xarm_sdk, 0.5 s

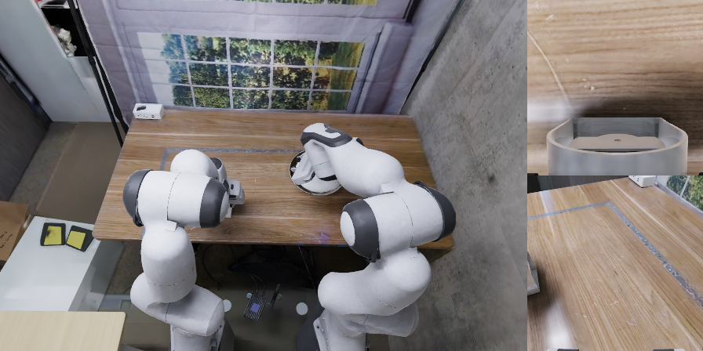R 522 -102 241, 30 63 -72, 90 -43 0, 36. L 432 197 78, 1 0 -100, -3 -100 0, 78. Camera -187 32 1217, 56 -1 -83, 0 -100 1
right.set_servo_cartesian([521.8, -102.2, 240.8, 179.8, -44.0, 64.8])
right.set_gripper_position(396)
left.set_servo_cartesian([432.3, 197.2, 78.1, 179.7, -0.3, -1.5])
left.set_gripper_position(850)

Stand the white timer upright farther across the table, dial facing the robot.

right.set_servo_cartesian([521.5, -102.1, 240.8, 179.9, -44.0, 64.7])
right.set_gripper_position(398)
left.set_servo_cartesian([440.4, 195.4, 67.8, 180.2, 0.3, -1.7])
